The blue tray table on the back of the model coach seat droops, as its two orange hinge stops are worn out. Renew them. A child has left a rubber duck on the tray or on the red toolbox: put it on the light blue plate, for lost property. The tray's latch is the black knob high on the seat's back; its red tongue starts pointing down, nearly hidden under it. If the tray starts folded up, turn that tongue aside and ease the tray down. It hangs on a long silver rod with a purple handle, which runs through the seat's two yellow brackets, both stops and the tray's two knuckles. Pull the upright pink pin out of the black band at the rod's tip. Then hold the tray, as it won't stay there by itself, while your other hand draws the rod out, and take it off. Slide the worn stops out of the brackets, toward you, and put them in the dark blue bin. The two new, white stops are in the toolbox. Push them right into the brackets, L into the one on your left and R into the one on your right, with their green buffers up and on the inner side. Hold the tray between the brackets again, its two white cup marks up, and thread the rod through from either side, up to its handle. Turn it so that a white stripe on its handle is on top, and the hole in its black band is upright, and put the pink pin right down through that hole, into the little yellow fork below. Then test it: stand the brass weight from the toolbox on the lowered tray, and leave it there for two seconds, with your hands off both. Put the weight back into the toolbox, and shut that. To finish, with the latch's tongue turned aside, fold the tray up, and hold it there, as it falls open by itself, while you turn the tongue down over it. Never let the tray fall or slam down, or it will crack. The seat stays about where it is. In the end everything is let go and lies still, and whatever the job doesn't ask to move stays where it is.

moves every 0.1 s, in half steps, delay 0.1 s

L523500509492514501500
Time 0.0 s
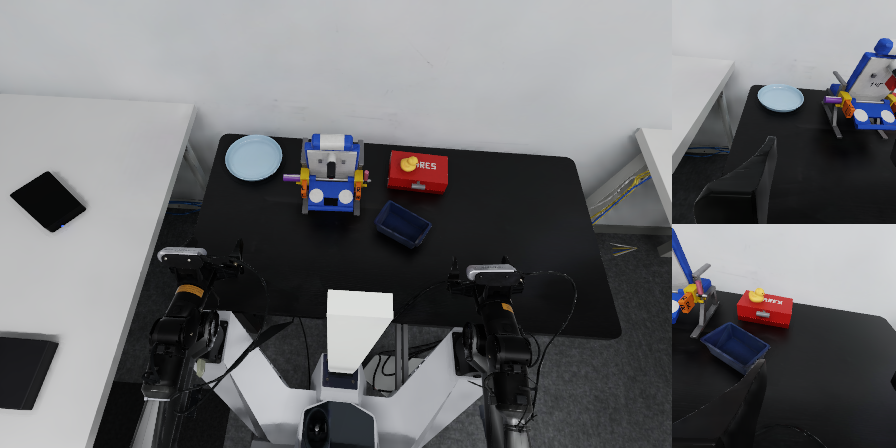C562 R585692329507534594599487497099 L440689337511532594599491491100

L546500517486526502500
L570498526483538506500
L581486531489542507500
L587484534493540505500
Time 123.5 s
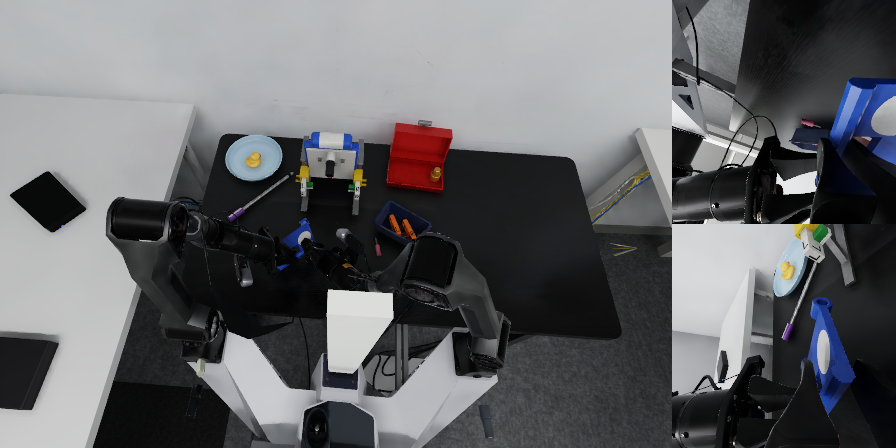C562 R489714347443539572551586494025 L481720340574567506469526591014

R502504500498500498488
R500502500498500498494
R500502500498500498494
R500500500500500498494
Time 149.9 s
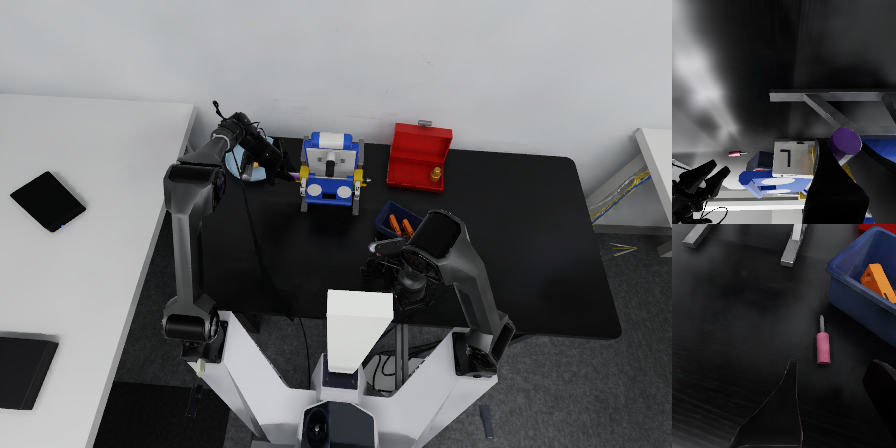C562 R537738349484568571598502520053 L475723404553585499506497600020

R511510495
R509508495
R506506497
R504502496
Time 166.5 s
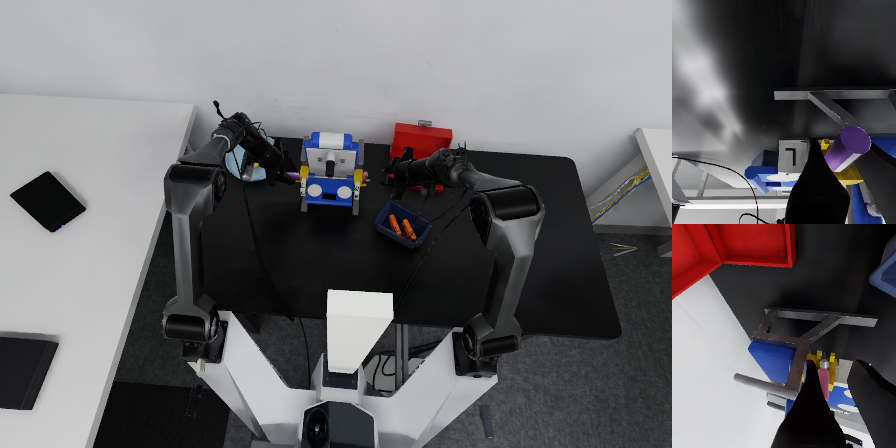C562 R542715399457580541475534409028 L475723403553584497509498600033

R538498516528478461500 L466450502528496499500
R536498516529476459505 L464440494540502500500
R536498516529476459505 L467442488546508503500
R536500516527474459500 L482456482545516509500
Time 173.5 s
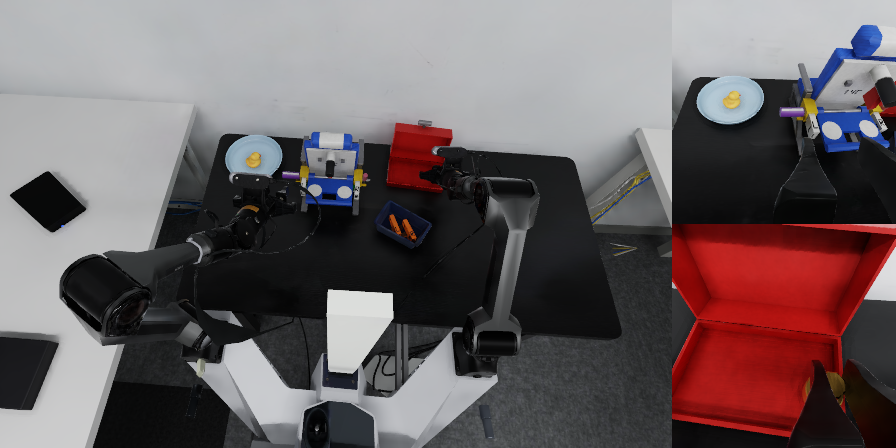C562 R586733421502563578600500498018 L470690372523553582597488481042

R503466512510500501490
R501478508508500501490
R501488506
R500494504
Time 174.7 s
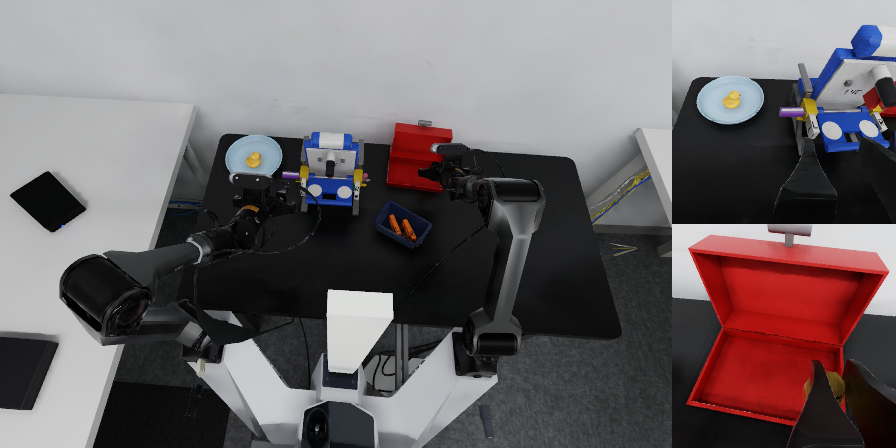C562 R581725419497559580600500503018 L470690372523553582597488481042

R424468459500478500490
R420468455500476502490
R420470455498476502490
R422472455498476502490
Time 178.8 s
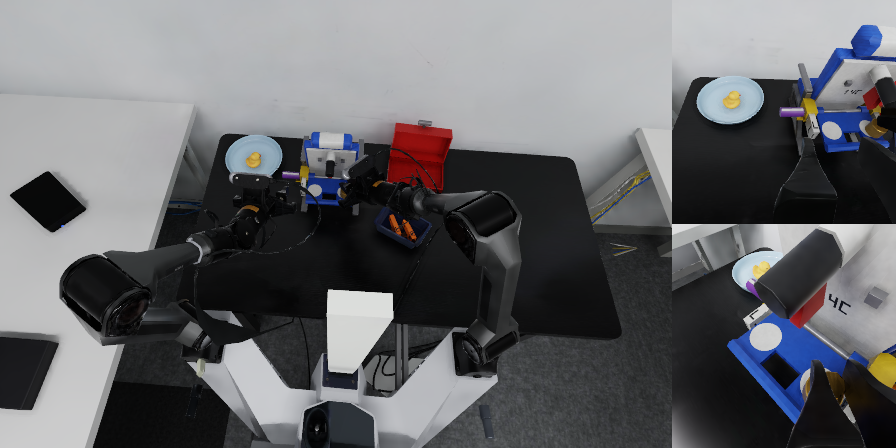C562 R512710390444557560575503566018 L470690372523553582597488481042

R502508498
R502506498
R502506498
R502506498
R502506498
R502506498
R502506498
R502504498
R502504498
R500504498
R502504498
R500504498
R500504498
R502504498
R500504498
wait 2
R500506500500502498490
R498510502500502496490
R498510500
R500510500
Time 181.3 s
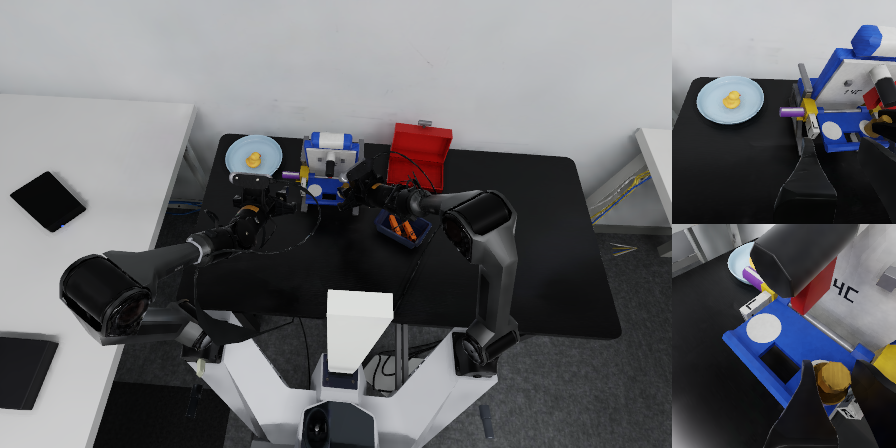C562 R512713389447560560576502565032 L470690372523553582597488481042

R498484504
R498484504
R498486504
R507478495504500504506
R516468486504500504506
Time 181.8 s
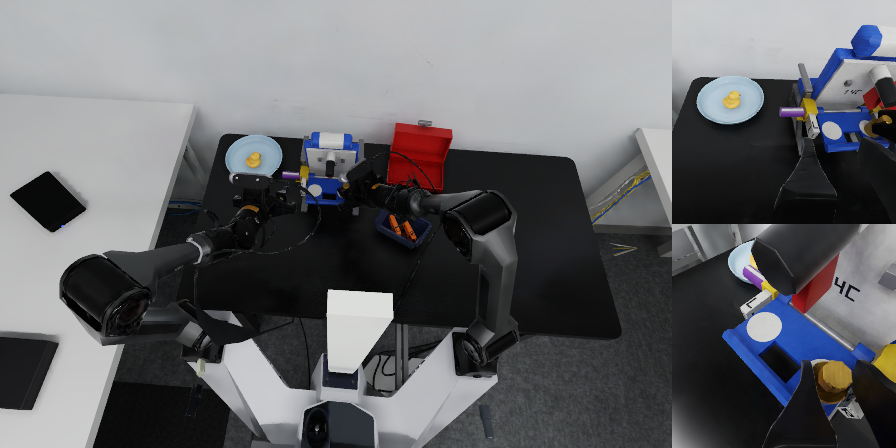C562 R512713389447560560575501566034 L470690372523553582597488481042

R518472482502500504508
R516480484500500502506
R513486487
R513488487
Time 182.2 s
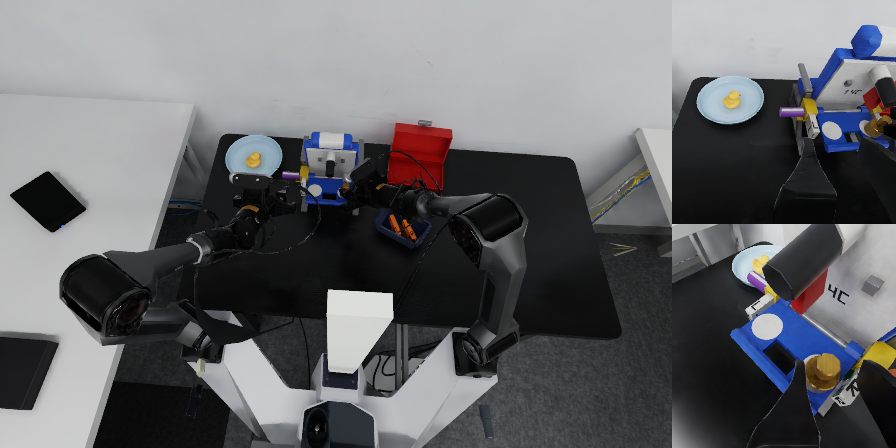C562 R514709387446559560575502566043 L470690372523553582597488481042

R515490488
R513490491
R509494495
R506496497
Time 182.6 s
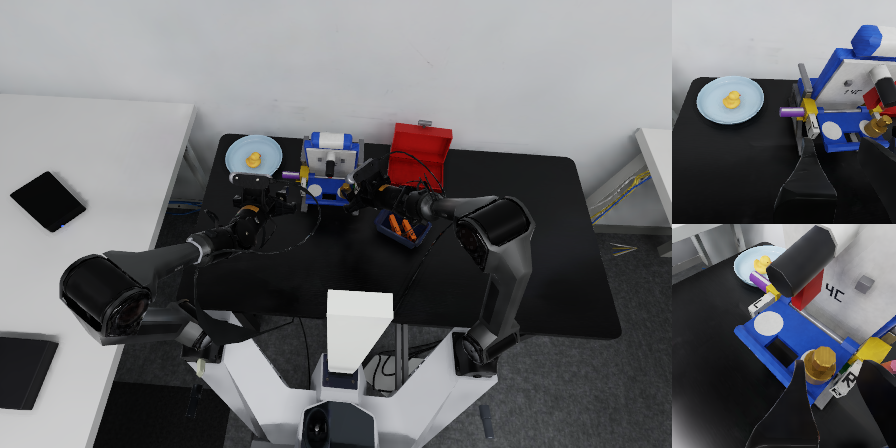C562 R515707385446559560575502566043 L470690372523553582597488481042

R506498499
R506498499
R504498500
R504498500
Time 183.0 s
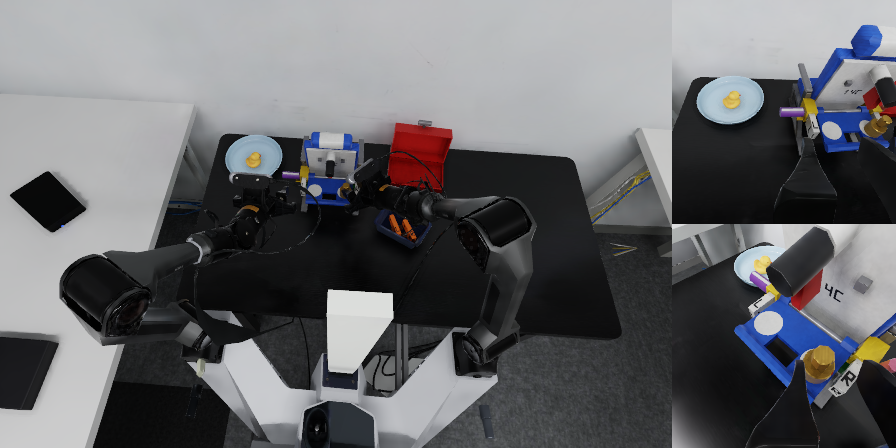C562 R515707385446559560575502566043 L470690372523553582597488481042

hold
hold
hold
hold
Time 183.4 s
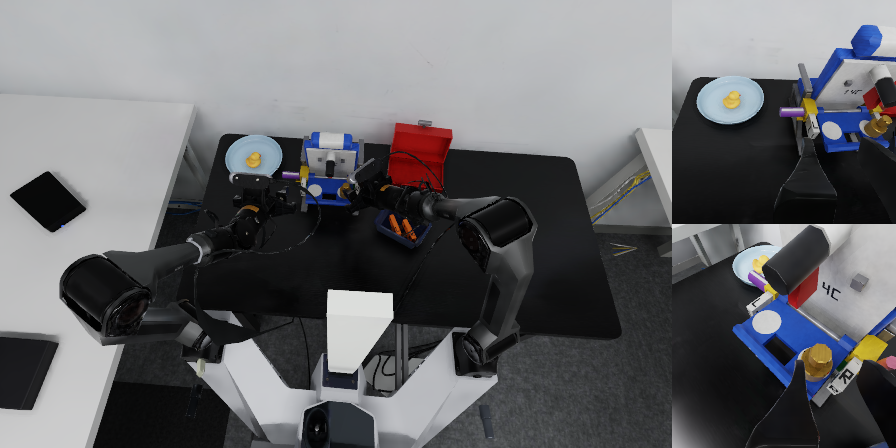C562 R516707385446559560575502566043 L470690372523553582597488481042

hold
hold
hold
hold
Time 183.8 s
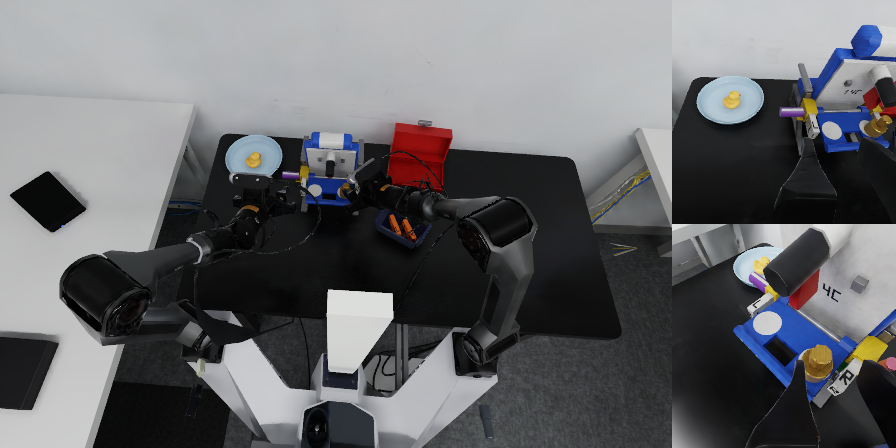C562 R516707385446559560575502566043 L470690372523553582597488481042

hold
hold
hold
hold
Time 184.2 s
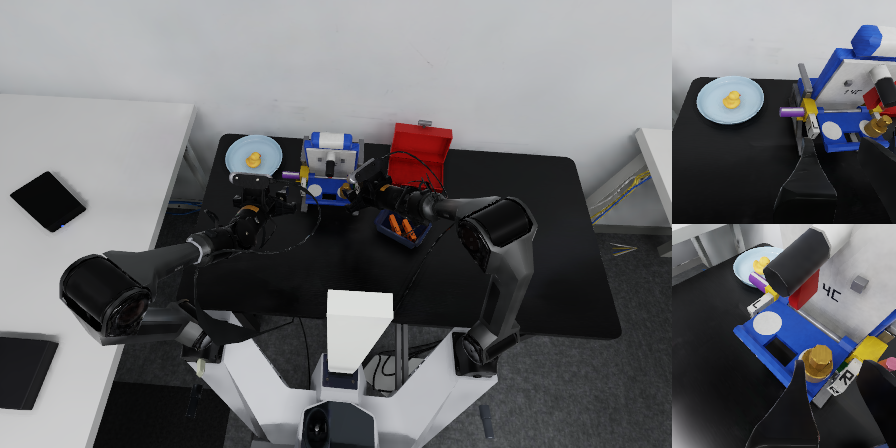C562 R516707385446559560575502566043 L470690372523553582597488481042

hold
hold
hold
hold
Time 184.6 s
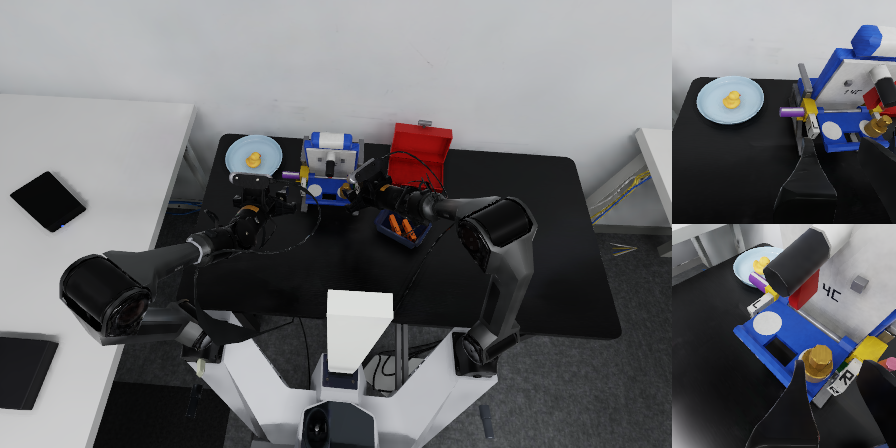C562 R516707385446559560575502566043 L470690372523553582597488481042

hold
hold
hold
hold
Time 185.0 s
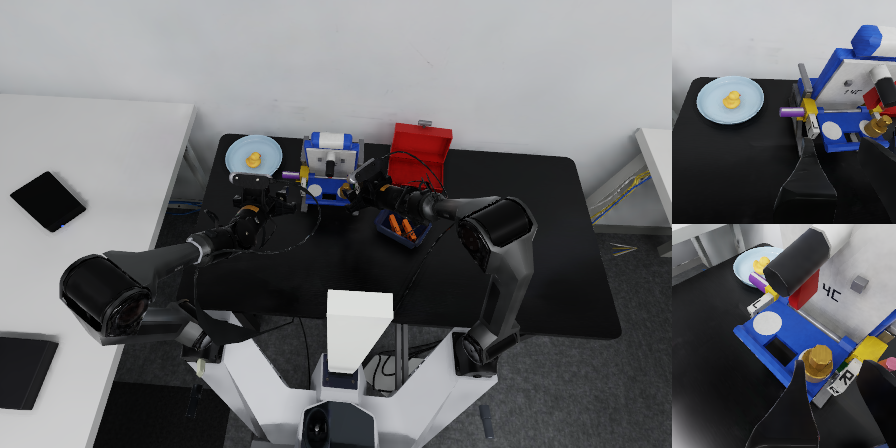C562 R516707385446559560575502566043 L470690372523553582597488481042

hold
hold
hold
hold
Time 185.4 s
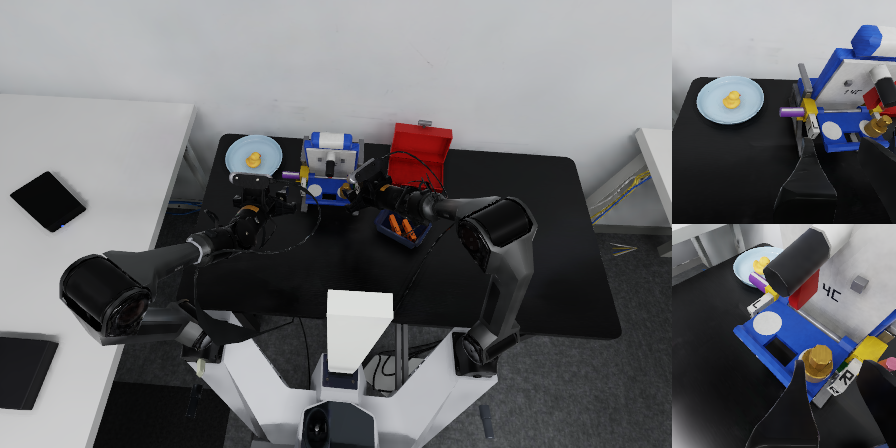C562 R516707385446559560575502566043 L470690372523553582597488481042

hold
hold
R487508509502500502493
R472514519504500502493
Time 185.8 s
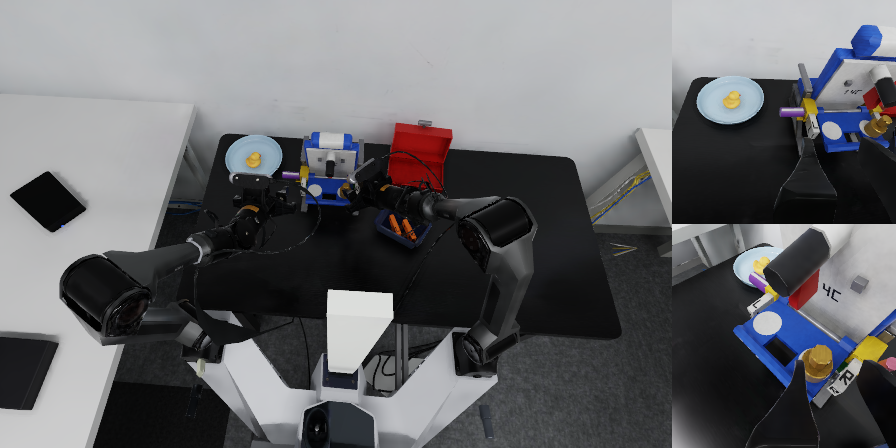C562 R516707385446559560575502566042 L470690372523553582597488481042

R467520525504500502495
R469524527
R478518516
R487512509
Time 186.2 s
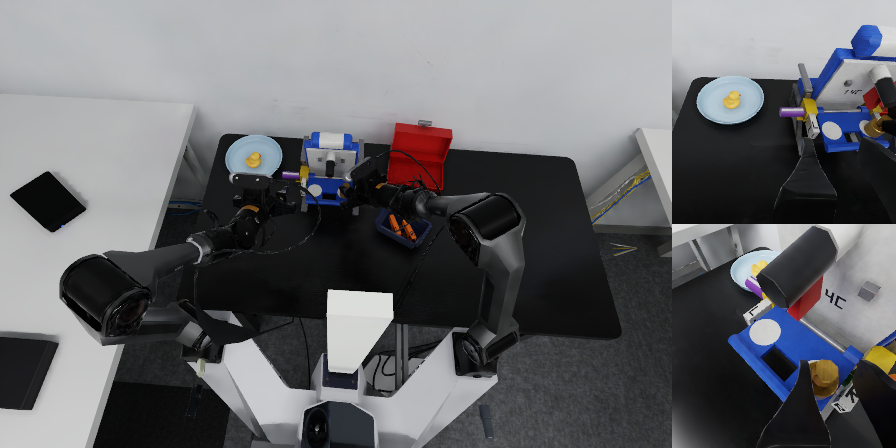C562 R513709389446557561576502565037 L470690372523553582597488481042

R490508503500498498472
R492506503500498498472
R492506501500498498485
R494506501500498498491
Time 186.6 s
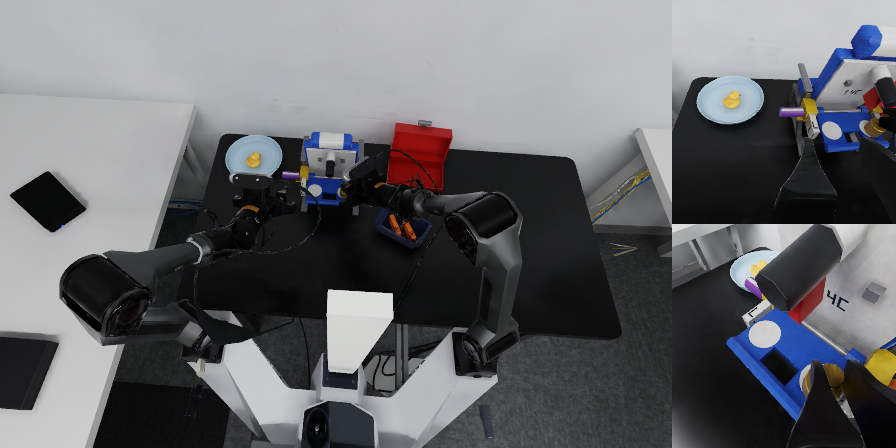C562 R512710389445557562576502565018 L470690372523553582597488481042

R494506501500500500491
R496506500500500500491
R505490492
R516476486
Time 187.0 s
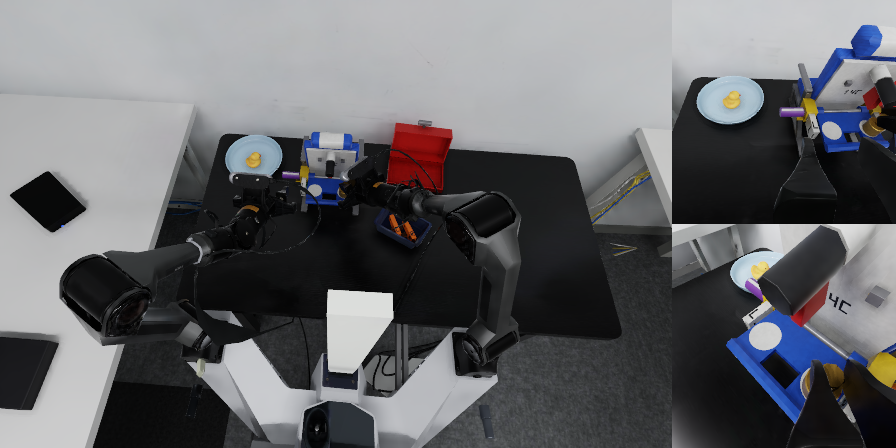C562 R512710390445557562575501566018 L470690372523553582597488481042

R522474478
R525474477
R518472482
R518474486
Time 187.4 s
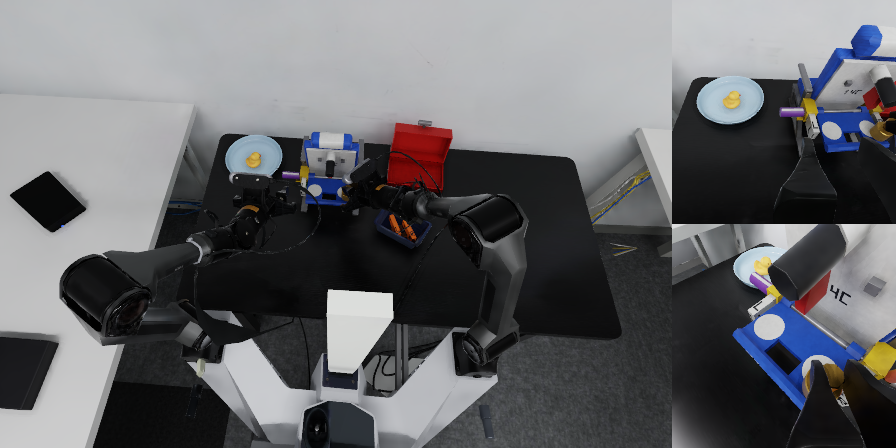C562 R514709386446558560575501566018 L470690372523553582597488481042

R517476488
R515474490
R515472492
R513470493506500505490
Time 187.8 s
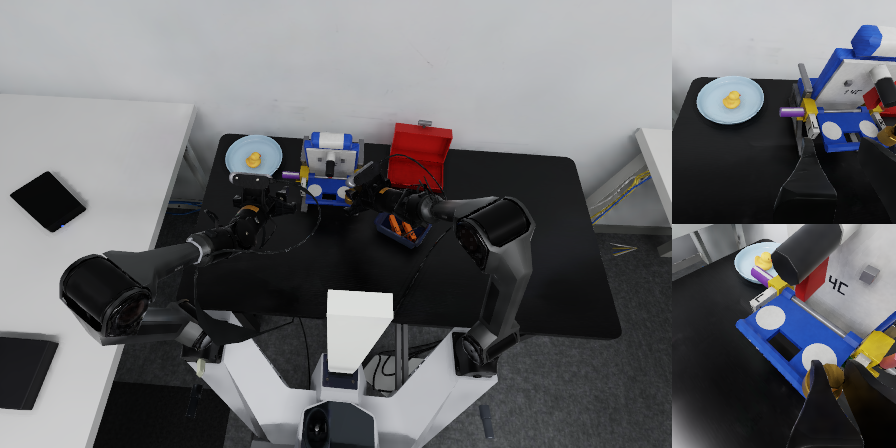C562 R516709383446560560575501566018 L470690372523553582597488481042

R508470497506500505490
R504472502506500505490
R502472504506502505490
R502472504505502507490
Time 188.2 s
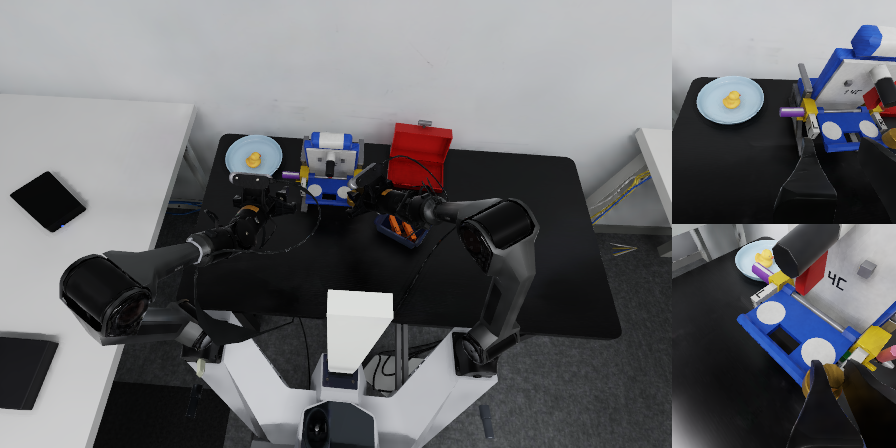C562 R517708382446560559575501566018 L470690372523553582597488481042

R502472504506500505490
R502478504504502504490
R502486504
R500492502
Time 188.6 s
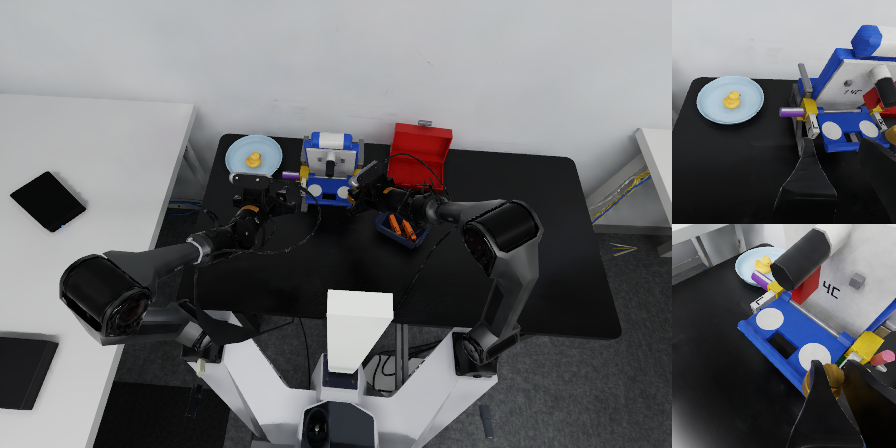C562 R517706382446558561575501566018 L470690372523553582597488481042

hold
hold
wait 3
R529502507500508500490
R561502515500518500490
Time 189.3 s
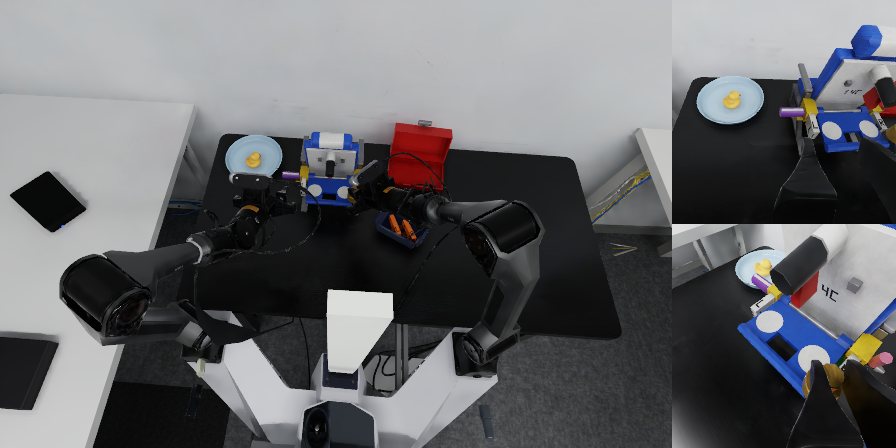C562 R517705383446558561576501566018 L470690372523553582597488481042

R555502514500518500490
R560506521500520498490
R563510527500520498490
R569512532500522498490
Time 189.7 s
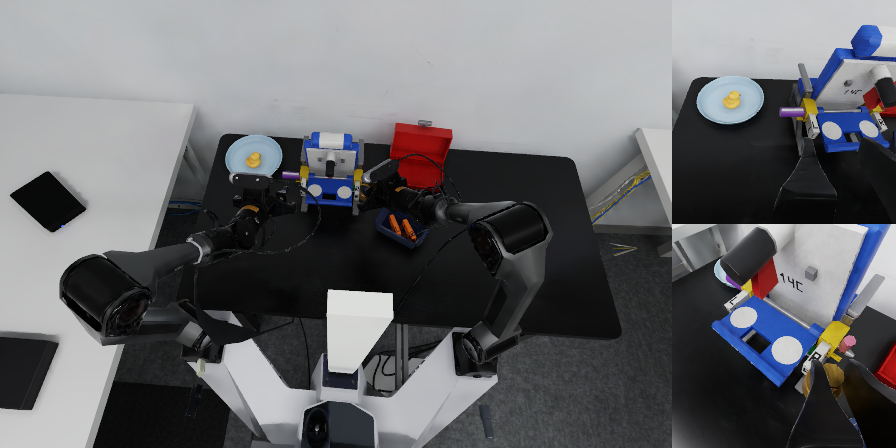C562 R527705385452558566582502557018 L470690372523553582597488481042

R572518538500522500490
R572524542500522498490
R568528540498520498490
R568534544498520498490
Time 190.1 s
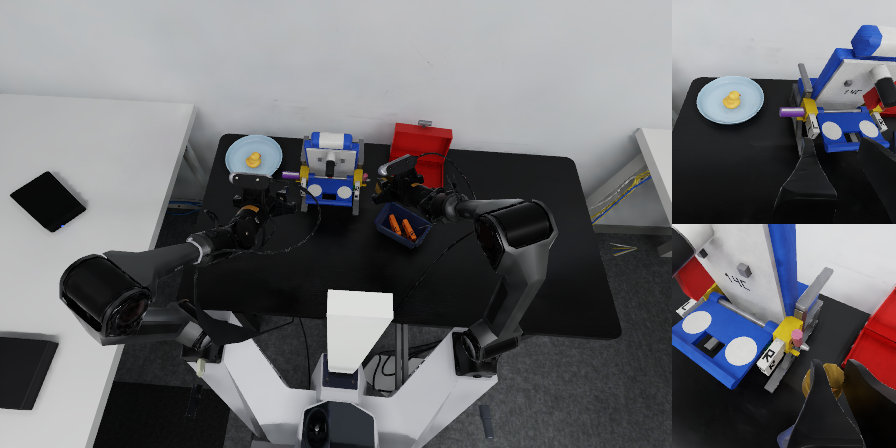C562 R539707391461557572589502546018 L470690372523553582597488481042

R567532548500522498490
R563528549500520498490
R565528549500520498490
R567528552500520498490
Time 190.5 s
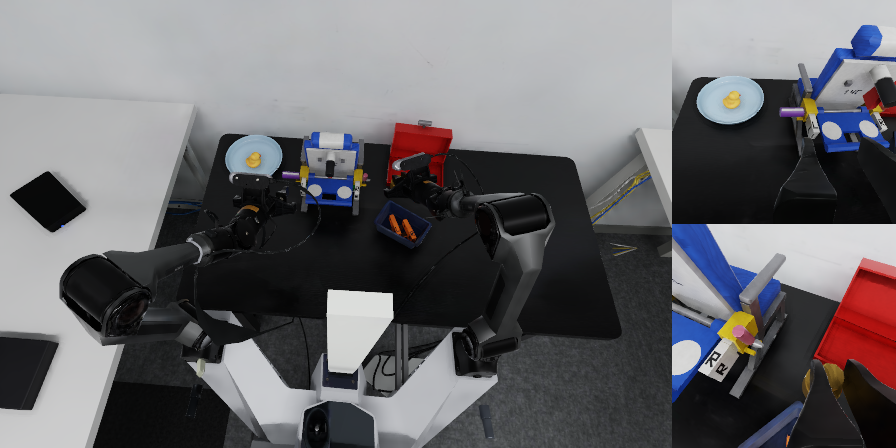C562 R550712398471558576594502535018 L470690372523553582597488481042

R565528547500520498490
R567530548500522498490
R567532550500522498490
R565532547500520498490
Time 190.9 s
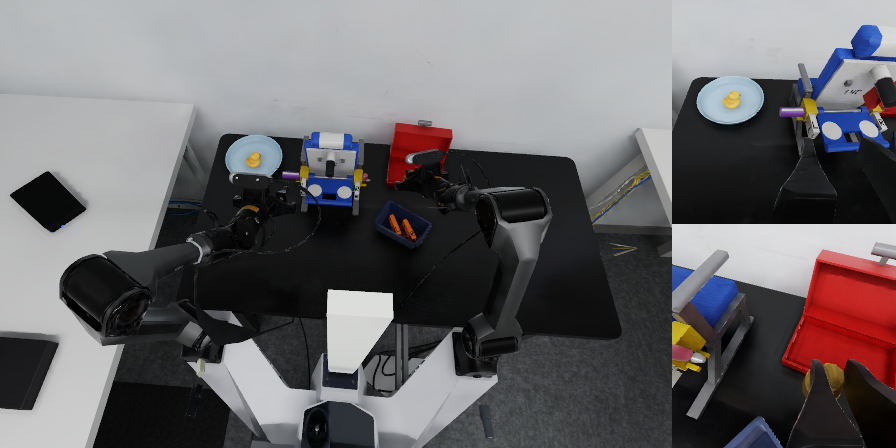C562 R561716405480559579597501524018 L470690372523553582597488481042

R565532549500520498490
R567532550500520498490
R563532549500518498490
R561532547498518498490
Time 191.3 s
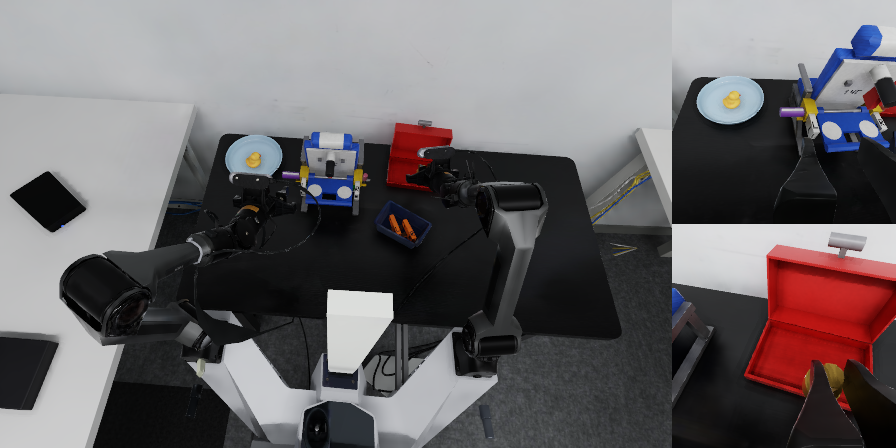C562 R571720413490558581599501512018 L470690372523553582597488481042

R556532542498516498490
R548532535496514498490
R541530529496512500490
R526524517496508500490
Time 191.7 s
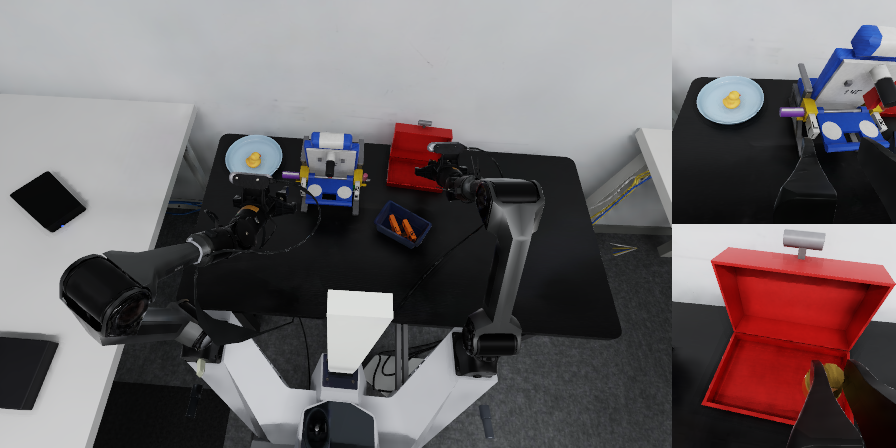C562 R580724420497557582600501503018 L470690372523553582597488481042

R517526512496506500490
R511528509
R509530509
R509530507
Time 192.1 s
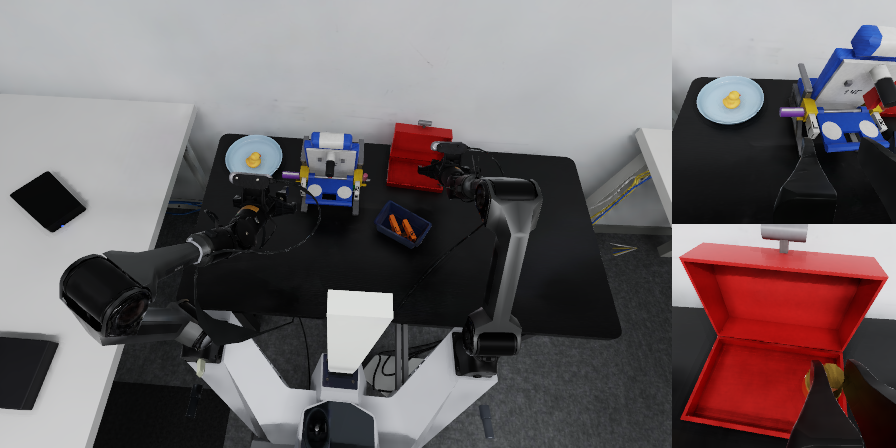C562 R583727422500558581600501499018 L470690372523553582597488481042

R507526507498502498490
R507522509
R507520509
R505516509
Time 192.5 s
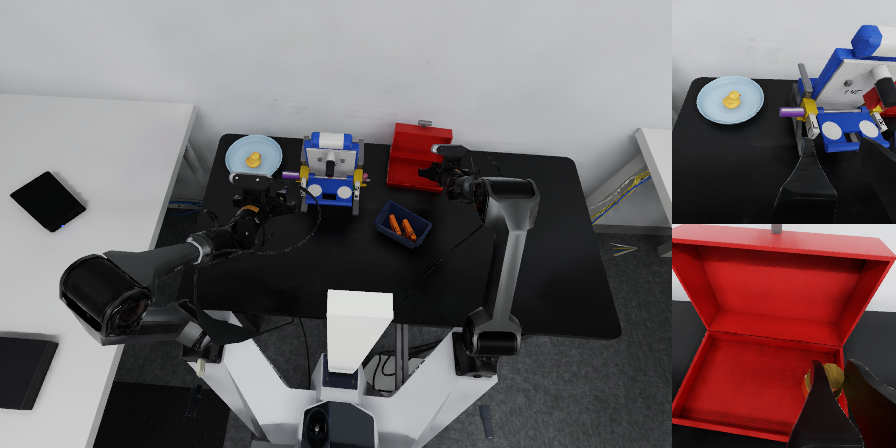C562 R584731422501559581600501498018 L470690372523553582597488481042

R503510508
R501506506
R501504506
R502504504
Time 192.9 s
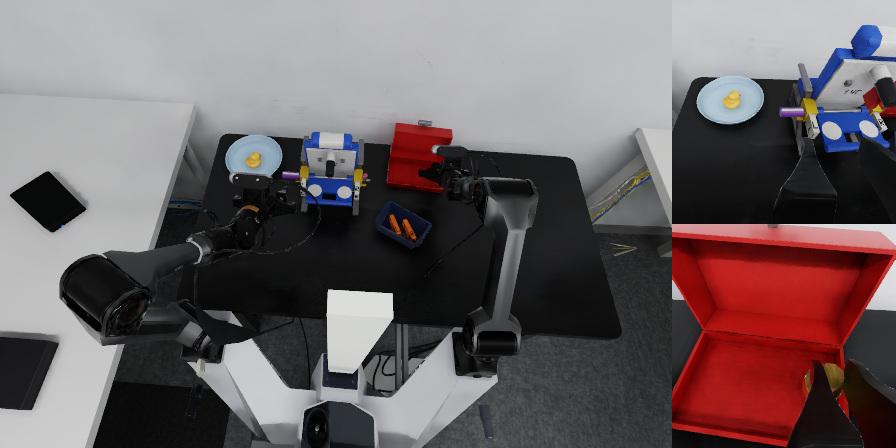C562 R585732423501559581600501498018 L470690372523553582597488481042

R502504504
R500504504
R500504502
hold
hold
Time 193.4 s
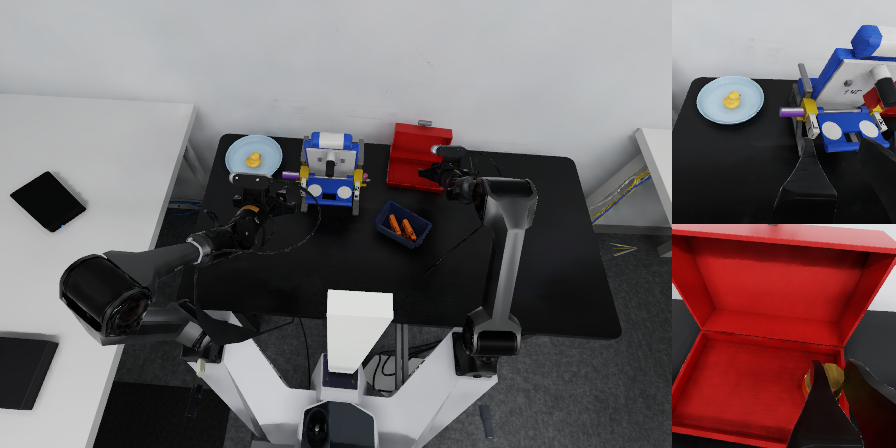C562 R585732423501559581600500498018 L470690372523553582597488481042

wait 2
R500516498504502500490 L525490507500498504500
R500532496508502501490 L551480516501494508500
R498532496508502501490 L572484524503490512500
R497528494 L577494529502486514500
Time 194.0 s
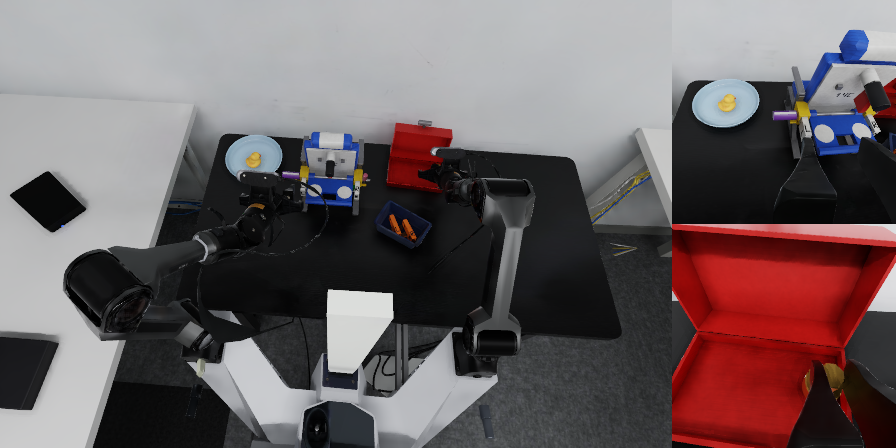C562 R585734424502556583600500497018 L476688373522552582598490481042

R497520494 L566504525500486514500
R495512493 L566508525500486514500
R495510493 L572512526500488516500
R495510493 L566512521500488514500
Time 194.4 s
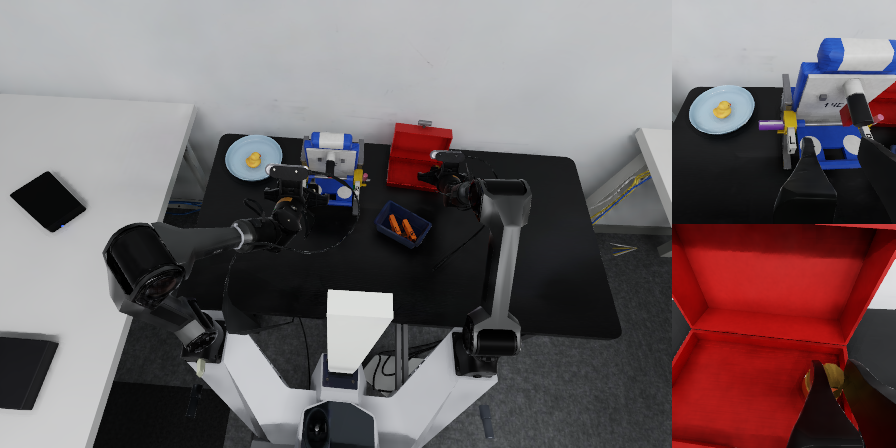C562 R586736424502554584600501497018 L488688377512552584599497488042

R495510493496498502517 L568516522500488514500
R495510493496498502517 L572520524500488514500
R495510493496500502512 L552518518501492512500
R495510491 L525512507499496508500
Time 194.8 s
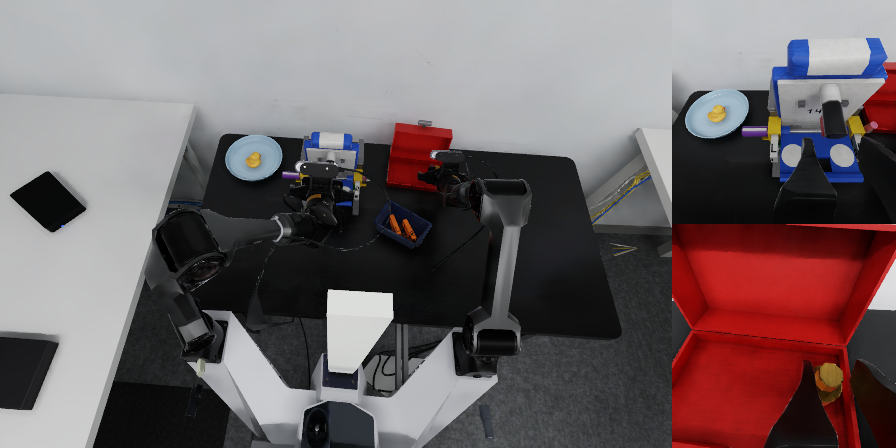C562 R586736424502554584600501497033 L499690381503552585600504494042

R497510494 L506508503
R499510494 L502504502
R499510494 L504504502
R499510494 L504504502
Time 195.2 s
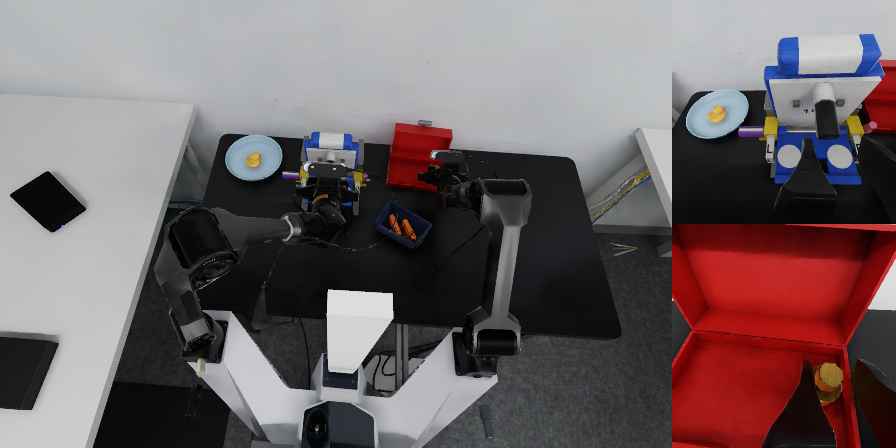C562 R586736424502554584600501497033 L501691382501552585600506495042

R501510494 L504504502
R497492470498500500508
R494474445498500500508
R495468453500498498505
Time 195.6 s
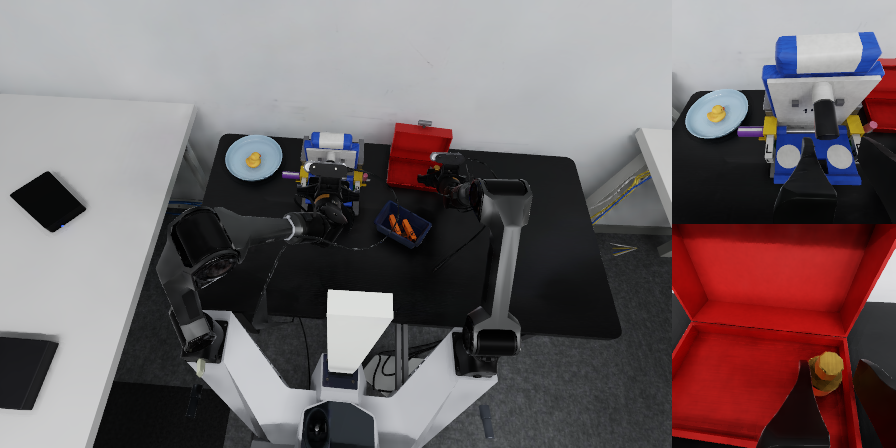C562 R585737420502557582600501497039 L501692382501553585600507495042

R489438493510502499508
R483418522514504500507
R481416530516504498500
R475422542514506498507
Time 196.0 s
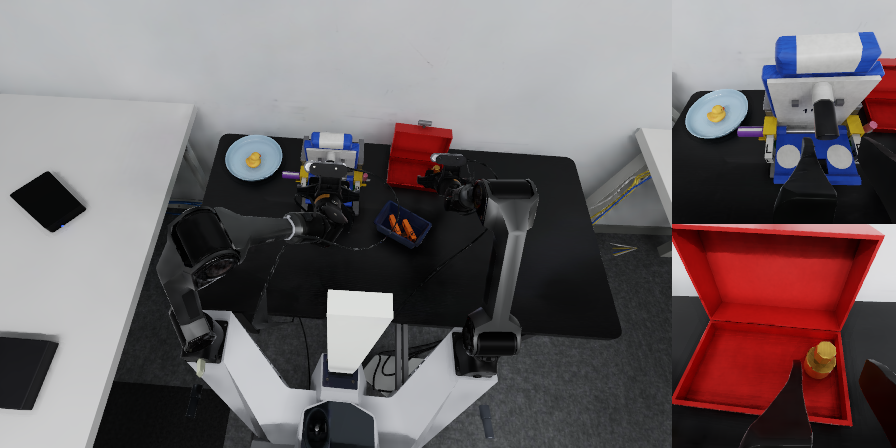C562 R583730417503555583600501495047 L501692382501553585600507495042

R472426555516508498507
R471428559516508498500
R471428561516508498508
R474434557516508498507
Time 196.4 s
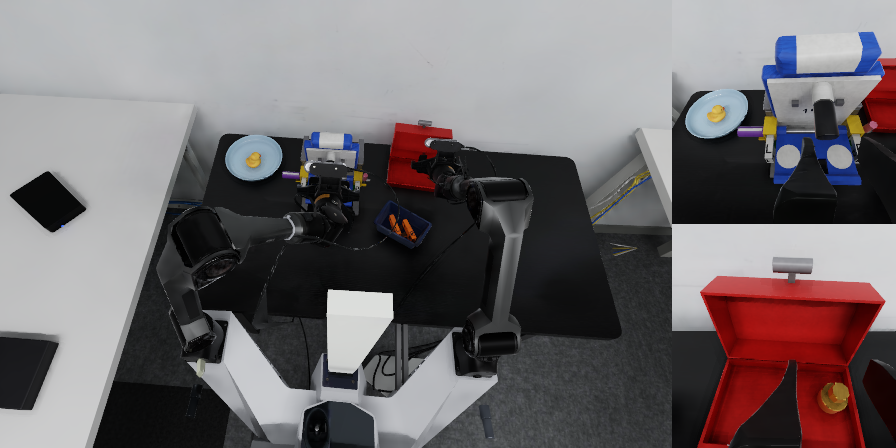C562 R578721425507549587600501491055 L501692382501553585600507495042

R476442554514508498500
R479456544512506497500
R488476539508504497500
R492488535504502498500
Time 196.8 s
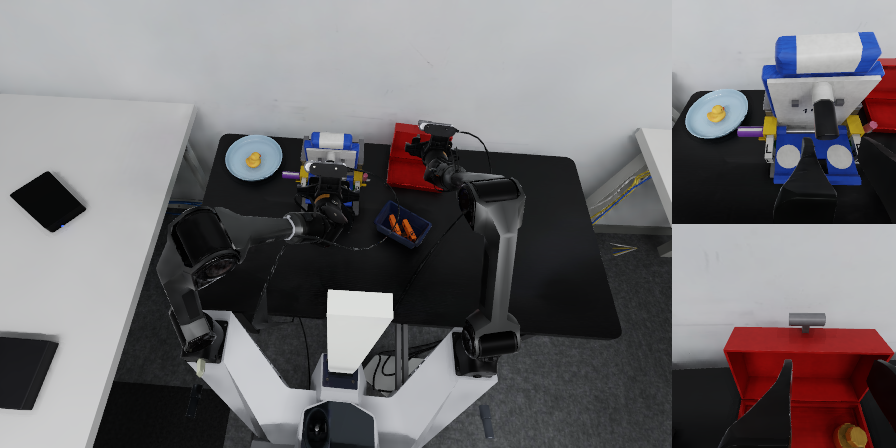C562 R574712433511542590599502487060 L501692382501553585600507495042

R495492532504502498500
R497494526
R497492524
R498492522
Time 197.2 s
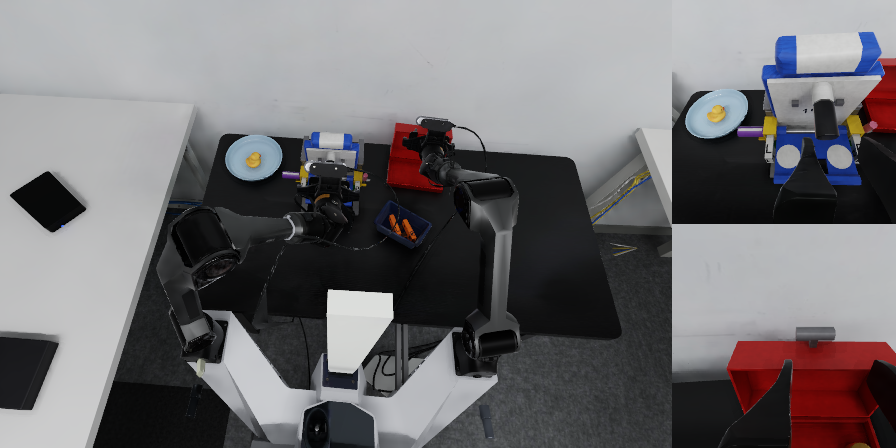C562 R573712438512541591599502486060 L501692382501553585600507495042

R498492522502500498500
R498492522504500498500
R498492518
R499494512
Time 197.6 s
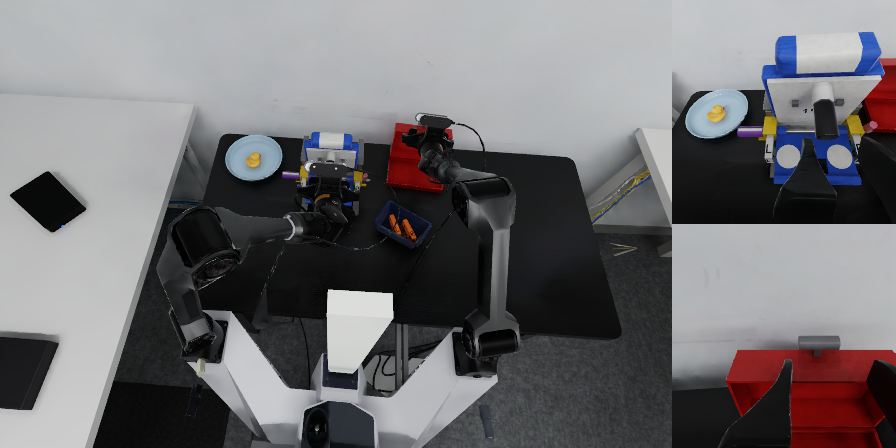C562 R573711441512540591599503486060 L501692382501553585600507495042

R499492508
R499494506
R499492506
R499492506
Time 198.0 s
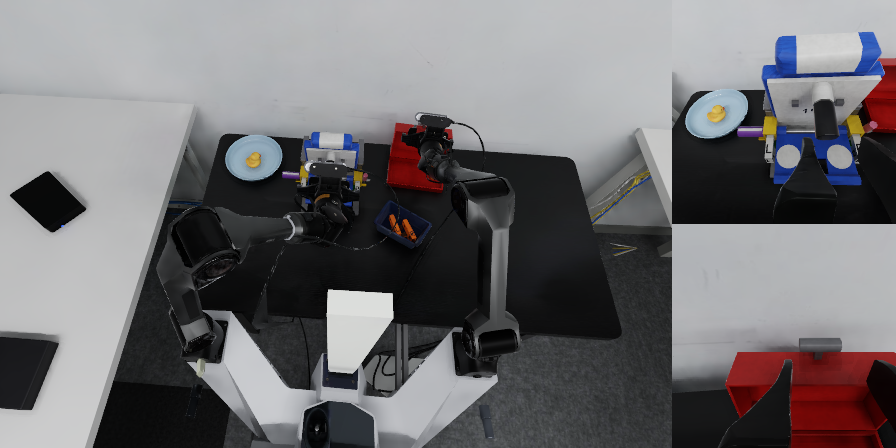C562 R573711441512540591599503486060 L501692382501553585600507495042

R500494504
hold
hold
hold
